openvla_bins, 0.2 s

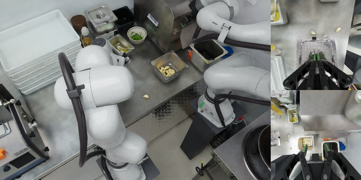R 281 -362 1268, -22 19 96, 84 -46 28, 70. L -117 -64 1338, 12 41 90, 60 70 -40, 8. Camera 1233, 0 -53 -85

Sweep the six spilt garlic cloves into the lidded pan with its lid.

105 163 147 124 148 117 112 87 147 122 121 118 132 0
